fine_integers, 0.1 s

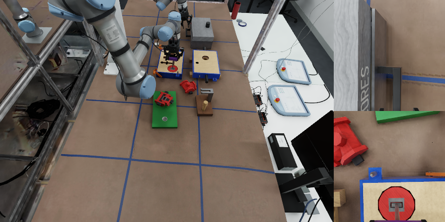R 409 -83 146, 0 0 -100, -100 6 0, 65. L 503 420 116, 24 0 -97, -97 -2 -24, 42. Camera 421 -1147 986, -3 58 -82, 100 6 1
40874,-8300,14588,21489,-22880,-34,6464,50285,42007,11624,-21196,20682,-2526,4197

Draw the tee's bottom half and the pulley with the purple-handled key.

40854,-8334,14298,21463,-22899,-29,2406,50296,42019,11631,-21196,20681,-2525,4161
